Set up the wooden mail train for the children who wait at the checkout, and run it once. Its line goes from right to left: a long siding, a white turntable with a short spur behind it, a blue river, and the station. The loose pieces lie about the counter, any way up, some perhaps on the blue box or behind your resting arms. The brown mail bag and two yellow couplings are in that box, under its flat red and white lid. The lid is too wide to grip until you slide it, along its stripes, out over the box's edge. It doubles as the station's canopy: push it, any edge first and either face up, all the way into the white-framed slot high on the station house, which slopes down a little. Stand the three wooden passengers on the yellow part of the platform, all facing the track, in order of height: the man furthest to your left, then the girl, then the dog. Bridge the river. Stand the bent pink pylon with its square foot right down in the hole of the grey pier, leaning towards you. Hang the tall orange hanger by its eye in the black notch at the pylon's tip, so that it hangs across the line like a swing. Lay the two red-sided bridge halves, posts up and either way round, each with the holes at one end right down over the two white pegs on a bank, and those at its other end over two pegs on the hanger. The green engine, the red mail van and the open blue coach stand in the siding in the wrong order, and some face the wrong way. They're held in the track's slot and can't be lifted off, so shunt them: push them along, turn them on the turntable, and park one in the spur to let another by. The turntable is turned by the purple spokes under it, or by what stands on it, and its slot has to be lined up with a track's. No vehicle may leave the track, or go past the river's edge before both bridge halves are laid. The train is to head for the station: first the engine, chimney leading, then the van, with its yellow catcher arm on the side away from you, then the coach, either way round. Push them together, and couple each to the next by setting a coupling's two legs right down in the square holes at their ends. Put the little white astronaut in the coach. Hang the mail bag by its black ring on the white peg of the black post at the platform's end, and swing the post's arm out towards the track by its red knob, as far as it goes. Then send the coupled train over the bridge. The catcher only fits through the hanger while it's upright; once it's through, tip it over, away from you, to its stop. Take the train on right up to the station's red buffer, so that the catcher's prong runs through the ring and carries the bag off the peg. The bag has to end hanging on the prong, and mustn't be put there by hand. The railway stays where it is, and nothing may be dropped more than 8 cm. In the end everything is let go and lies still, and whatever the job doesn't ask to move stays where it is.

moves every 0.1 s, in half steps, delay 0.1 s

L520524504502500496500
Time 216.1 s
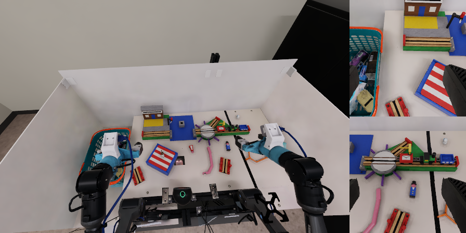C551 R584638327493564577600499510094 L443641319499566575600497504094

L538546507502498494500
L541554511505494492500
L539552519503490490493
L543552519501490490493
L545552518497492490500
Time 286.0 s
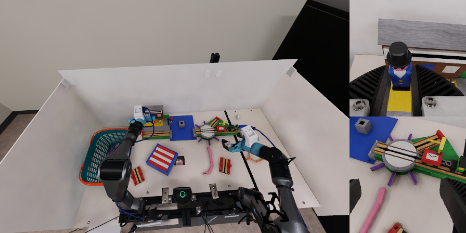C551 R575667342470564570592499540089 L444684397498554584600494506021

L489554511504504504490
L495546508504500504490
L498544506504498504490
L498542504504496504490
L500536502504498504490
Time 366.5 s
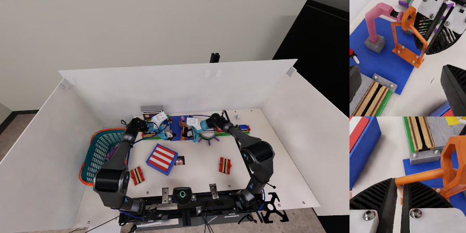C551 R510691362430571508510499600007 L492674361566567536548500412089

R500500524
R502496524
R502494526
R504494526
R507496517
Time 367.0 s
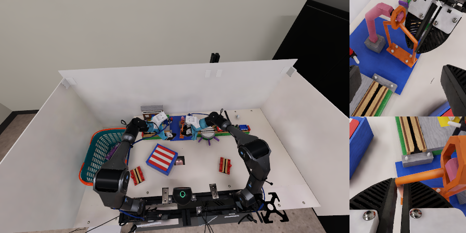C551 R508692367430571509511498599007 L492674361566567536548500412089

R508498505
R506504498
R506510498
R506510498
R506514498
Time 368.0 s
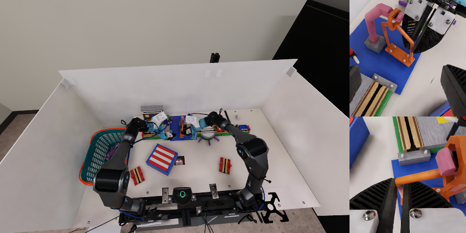C551 R509694368430571509511499599007 L492674361566567536548500412089

R506506498
R506504498
R504504498
hold
R502502500498502498519
R502502500500502498519
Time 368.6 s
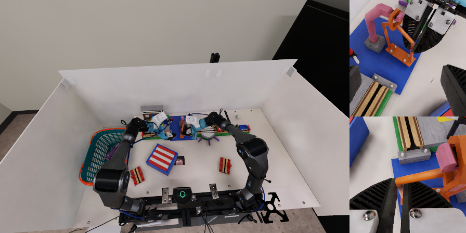C551 R509694368430571509511499599010 L492674361566567536548500412089

R502500500500502500514
hold
hold
hold
hold
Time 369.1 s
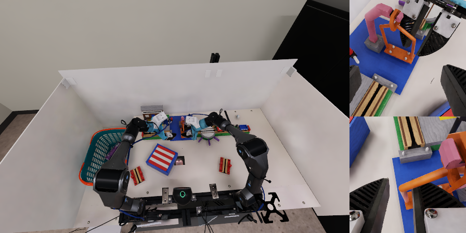C551 R509695367430571509512499599024 L492674361566567536548500412089

R512486501
R522472498
R541456495
R551444490
R537458487
R519476487
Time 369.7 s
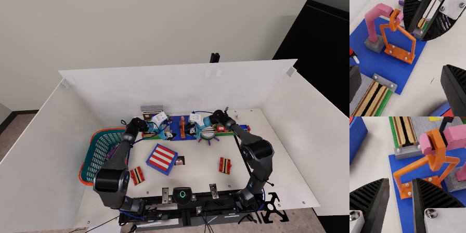C551 R517688368430571511514498599024 L492674361566567536548500412089

R505490490
R499492492
R499492492
R499492492
R498492494
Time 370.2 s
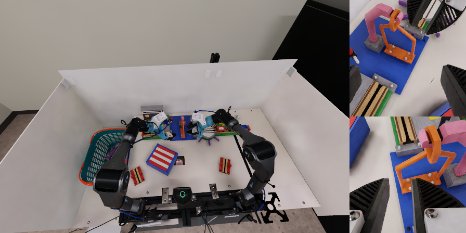C551 R517687368430571510513499599024 L492674361566567536548500412089

R498494498
R498496500
hold
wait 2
R525494488500514500506
R550486474500530500506
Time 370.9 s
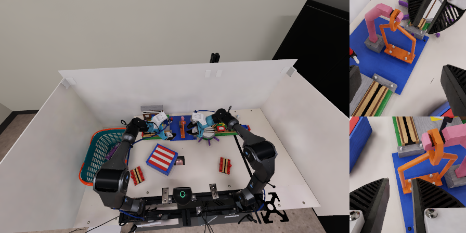C551 R518686366430571510513499599027 L492674361566567536548500412089

R546490478500528500500
R555490484500536500507
R564490483500542500507
R551496488500534500500
R557494486500536500507
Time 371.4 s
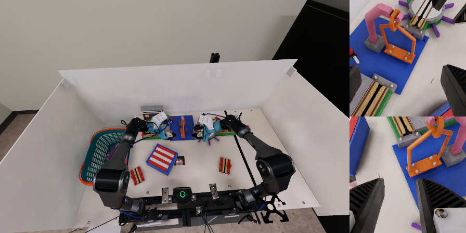C551 R527682360433571523532499595036 L492674361566567536548500412089

R568492481500540500506
R555496484500534500500
R560494483500536500507
R568492479500542498507
R555496486500534498500
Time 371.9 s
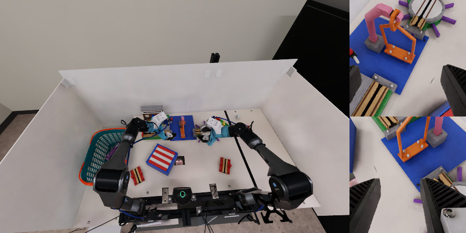C551 R539678354441571539555499584047 L492674361566567536548500412089

R553496488500532500507 L525510488500508500500
R555496486500532500506 L550522474500518500500
R560496483500534500500 L567526465500522502500
R562494483500538500507 L577528462500526502500
R564494483500538498507 L581532462500526500500
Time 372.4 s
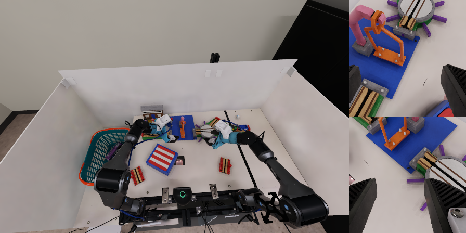C551 R550675349451571551571500570056 L500676356568567529540500408089

R562494483500538498500 L577534464500524500500
R564492483502538500507 L577534464500524500495
R566492483502538500507 L579532462500526500495
R562492483502536500500 L575532464500524500500
R562492481500536500507 L577532462500526500500
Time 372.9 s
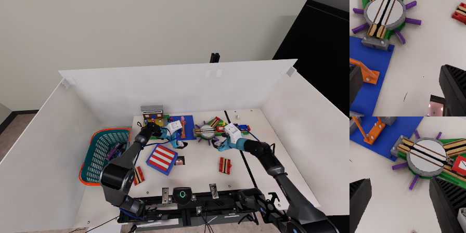C551 R561671344465571562587499550066 L515682349571568517523500403085

R562494477498536500506 L579532462500526502500
R560496477498534500500 L577532462500524502500
R560496475498534500507 L579526464500524500500
R560496475498534500507 L579524466502526500500
R558496476498534500500 L579522468502524498500
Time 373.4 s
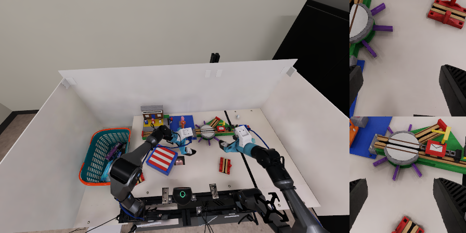C551 R573668339480570569596499528077 L529690340572570504507499400085

R560496475498534500507 L579522466502524498494
R562494475498534500506 L581522464502526498494
R558492476498532500500 L579522466502526498500
R560488477500534498507 L581522464502526498500
R558484478500534498507 L579524464502524500500
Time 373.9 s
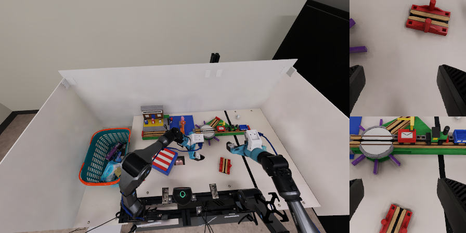C551 R585666333497571570600500505086 L543695333571570493490499400080

R556484480502532500500 L575522464502524500500
R539486487502522500500 L554514474502518498500
R520492496502510498500 L544512477502516500495
R510496503 L540512479500516500495
R506498504 L540510477500516500500
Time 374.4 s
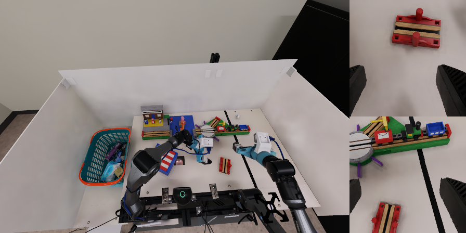C551 R592664329507570571600500490089 L554699329570570486480501402076

R504498504 L534510475500514500500
R502498506 L528510476500514500500
R502498506 L524508480500512500500
R502498506 L524506482500512500500
R500498504 L522506482500510500500
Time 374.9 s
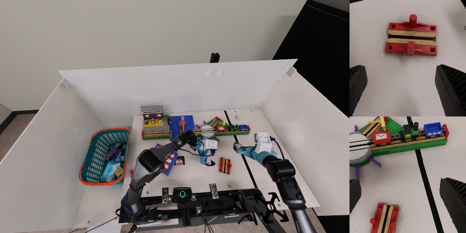C551 R592663329508570571599499490089 L559701326569571483475501403076

R500498504 L522506480500510500500
R500500504 L520506481498510500500
R500500504 L515504485498508500500
R498500504 L509502489498508500500
L507500489500506500500
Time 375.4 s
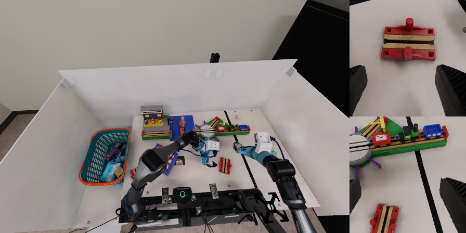C551 R592663329508570571599499490089 L561702325568571481472500404076

L507500489
L507500491
L507500492
L504500494
hold
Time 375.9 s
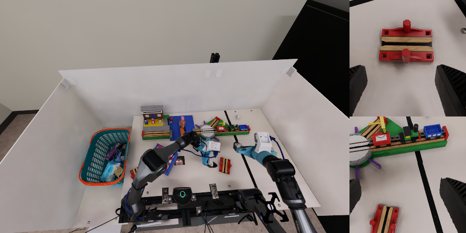C551 R592663330508570571599499490089 L562702324568571479470500404076

hold
hold
hold
L508510497500500500477
L519522493500500500477
L531536488498500500474
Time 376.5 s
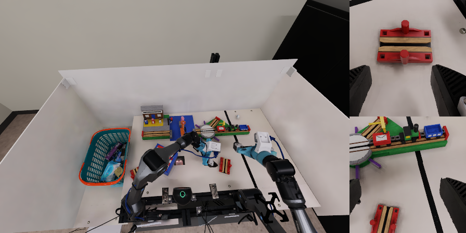C551 R592663330508570571599499490089 L562704322567571478469499405055

L543544489500498498485
L542538495500496498492
L540530499
L526514506502496496500
L515502507502496496500
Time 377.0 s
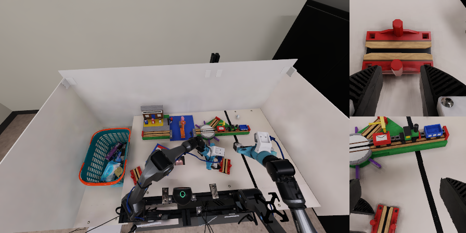C551 R592663330508570571599499490089 L569712319566571476468498405040

L507496509502496496500
L505494508
L505494508502496498460
L505494508502496498460
L504494506500496498476
